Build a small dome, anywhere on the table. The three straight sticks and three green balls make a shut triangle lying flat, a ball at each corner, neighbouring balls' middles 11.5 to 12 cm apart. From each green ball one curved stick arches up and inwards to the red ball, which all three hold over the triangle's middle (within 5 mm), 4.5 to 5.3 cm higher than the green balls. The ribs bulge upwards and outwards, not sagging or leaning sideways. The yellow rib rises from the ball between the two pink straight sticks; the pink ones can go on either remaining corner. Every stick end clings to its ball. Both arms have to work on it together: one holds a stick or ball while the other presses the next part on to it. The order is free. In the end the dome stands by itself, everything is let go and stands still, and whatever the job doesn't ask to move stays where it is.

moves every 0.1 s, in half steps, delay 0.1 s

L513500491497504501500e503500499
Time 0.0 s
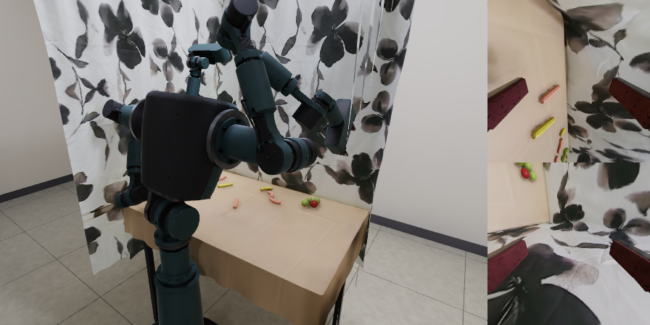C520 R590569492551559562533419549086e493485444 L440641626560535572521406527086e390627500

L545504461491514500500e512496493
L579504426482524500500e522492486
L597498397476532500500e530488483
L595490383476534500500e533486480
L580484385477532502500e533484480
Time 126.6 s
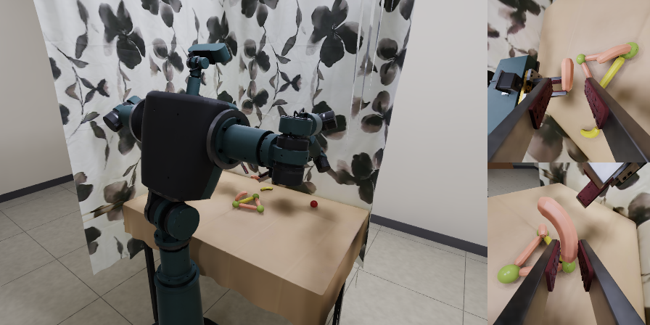C520 R517633562415550516505478597017e553556495 L508623564544565438430568522033e434615562

hold
hold
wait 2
L509516486e497506488
L524542463497498501500e494516471
L526548459e493516468
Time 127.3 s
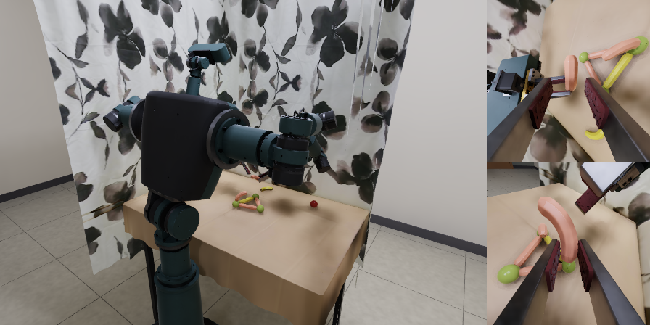C520 R517633562415550516505478597017e553556495 L511627561545565438430568521033e434616561

L512524479e497508483
L503506495
hold
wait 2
L499494497
L499490497
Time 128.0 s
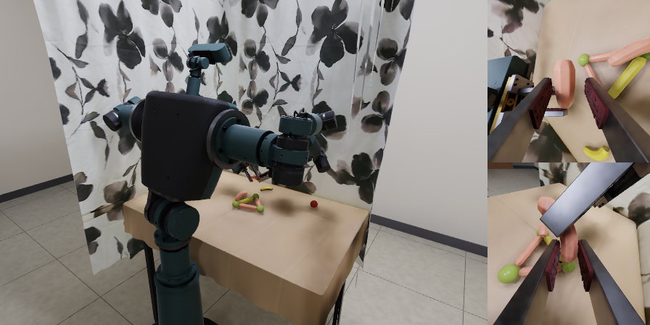C520 R517633562415550516505478597017e553556495 L512630558544564438430568521033e433617558

L500494500500500500474
L500498500500500500474
L500500500500500500488
L500500500500500500491
L500500500500500500491
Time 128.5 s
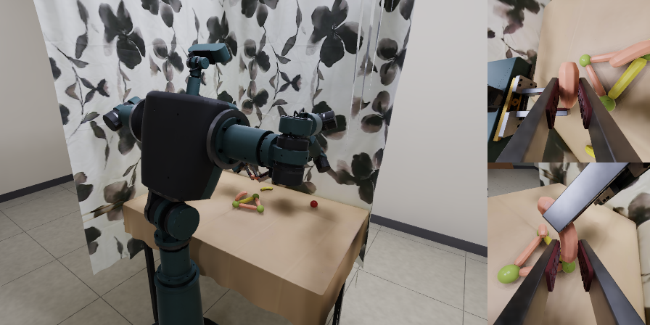C520 R517633562415550516505478597017e553556495 L512630558544565438430568521017e433617558

L500500500500500500491
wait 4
R500500500500500500530
R500500500500500500530
R500500500500500500520
hold
hold
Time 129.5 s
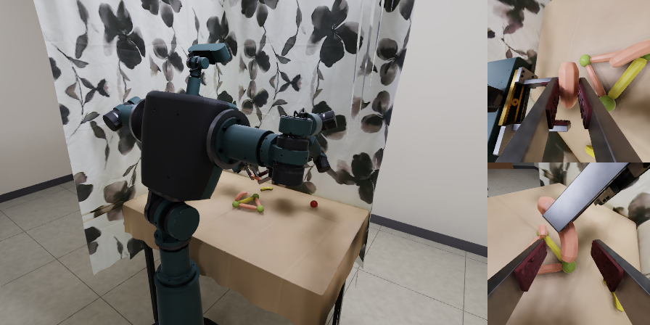C520 R517633562415550516505478597045e553556495 L512630558544565438430568521017e433617558

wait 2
R510494498
R520488496
R534476494
R545468493
R536454495
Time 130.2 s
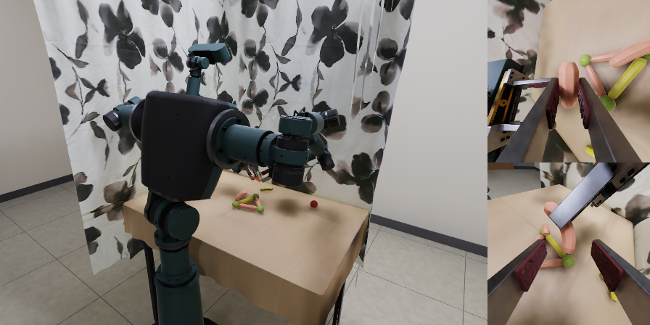C520 R523629561415550516505478597045e555554494 L512630558544565438430568521016e433617558

R522444495
R512464499
R504490502
R500500500
hold
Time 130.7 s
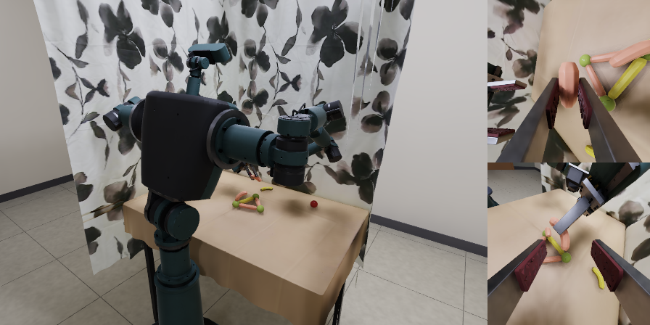C520 R527621560415550516505477597045e557548494 L512630558544565438430568521016e433617558

hold
R502506501496504498500e495494502
R506520501487510494500e490492502
R514540498477518487500e485490504
R524558496468528483500e475486506
R538566494462536478500e471486506
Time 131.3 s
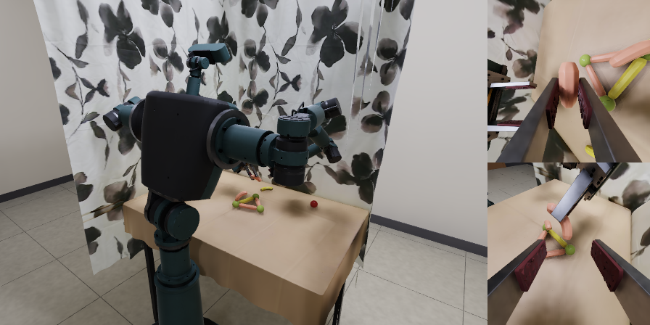C520 R530630560422560519518492598045e553546494 L512630558544565438430568521016e433617558

R555572491459544474500e466484506
R573572486461550471500e464484505
R592568479462556467500e462482506
R604554476465560466500e463480505
R612538473471560467500e463484503
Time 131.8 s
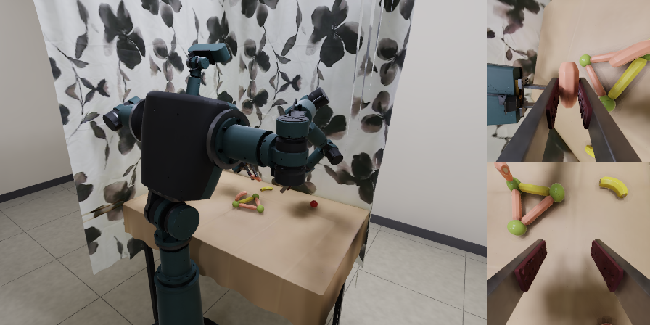C520 R552648555454586523565515574045e545543496 L512630558544565438430568521016e433617558

R617524471479556466500e463484503
R608508473486550469500e469486501
R592498477492542474500e473488501
R570494482496532480500e482492500
R543494489497520488500e489496499
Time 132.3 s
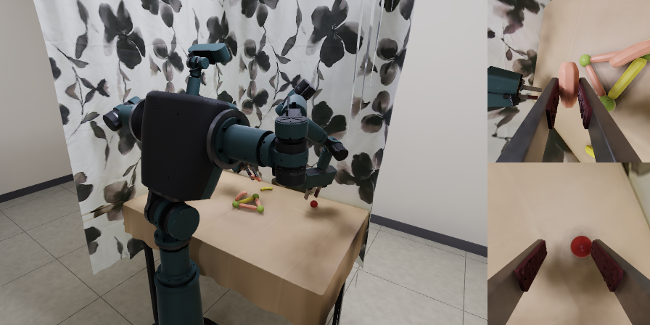C520 R579650548489596525593501537045e538540496 L512630558544565438430568521016e433617558

R515498496497506496500e496500500
hold
hold
hold
hold
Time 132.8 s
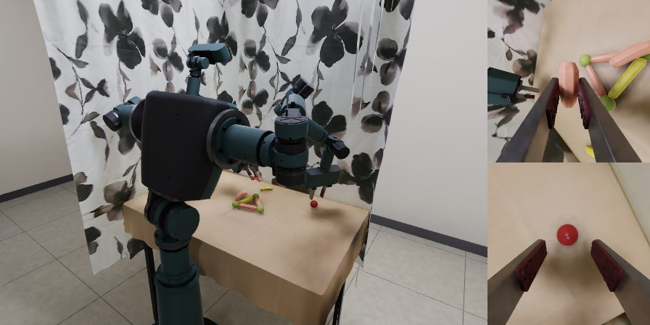C520 R581650548492597524594499534045e537540496 L512630558544565438430568521016e433617558

R496510503
R495522506
R494526508
R494524508
R497524507
R497526505
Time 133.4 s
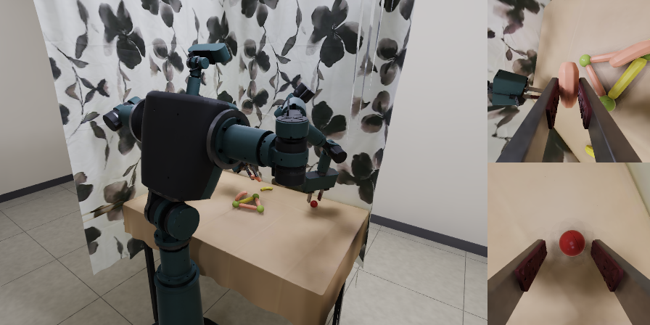C520 R579656550491597524594500535045e537544497 L512630558544565438430568521016e433617558

R497522505
R498516504
R500516504
R501512503
R500506500
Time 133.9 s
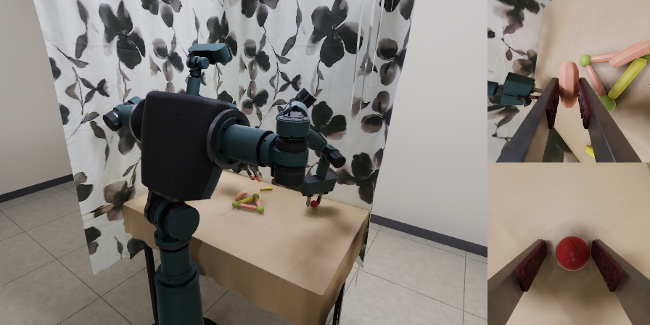C520 R579661551491597524594500535045e539547497 L512630558544565438430568521016e433617558

R500502500500500500475
R500500500502500501475
R500500500502500501488
R500500500500500500488
R500500500501500498488
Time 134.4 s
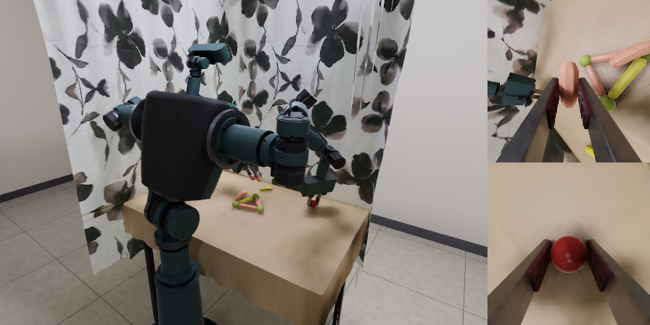C520 R578661551491597524594500534033e539546497 L512630558544565438430568521016e433617558

R500488500
R500478500
R490444498
R481414493
R472402489
